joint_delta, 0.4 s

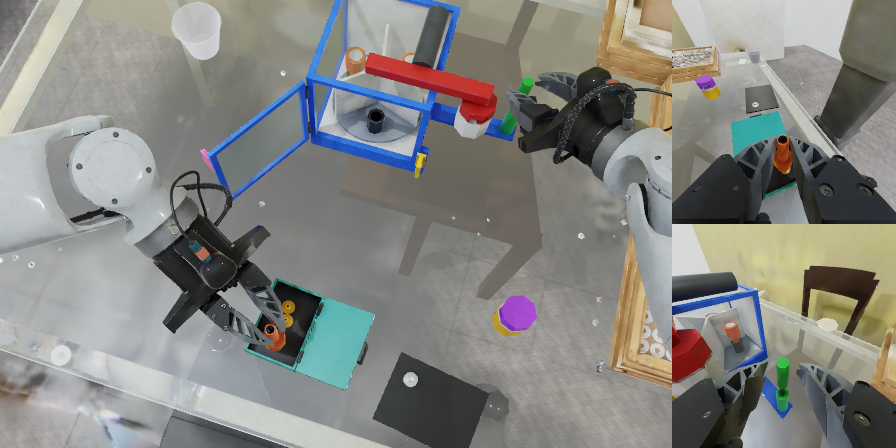R joints -48 -49 42 -69 44 15 28, 614 -144 118, 63 63 -46, 71 -71 -1, 39. L joints 45 -25 -14 -107 -30 -6 -62, 229 71 91, -34 -74 -58, -91 41 1, 14. Camera 123 -42 834, 32 10 -94, 30 -95 0

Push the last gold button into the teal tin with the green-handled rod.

R477559520425527525496501 L500500500500500500500486
